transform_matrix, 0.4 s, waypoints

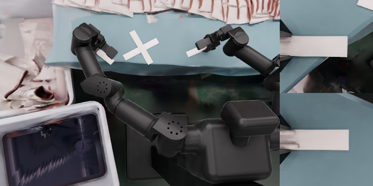R 507 -141 12, 0 0 -100, 91 41 0, 32. L 467 502 12, 1 0 -100, -79 62 -1, 33. Camera 73 447 1149, 13 -16 -98, -2 -99 16
right matrix: -0.411 0.912 0.002 0.507 0.912 0.411 0.003 -0.141 0.002 0.003 -1.000 0.012; gripper: 0.032
left matrix: -0.618 -0.786 0.007 0.467 -0.786 0.618 -0.004 0.502 -0.001 -0.008 -1.000 0.012; gripper: 0.033

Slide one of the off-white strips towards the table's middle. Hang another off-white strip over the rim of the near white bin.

right matrix: -0.410 0.912 -0.004 0.505 0.912 0.410 0.004 -0.142 0.005 -0.002 -1.000 0.009; gripper: 0.000
left matrix: -0.623 -0.782 0.003 0.467 -0.782 0.623 -0.001 0.499 -0.001 -0.004 -1.000 0.009; gripper: 0.000
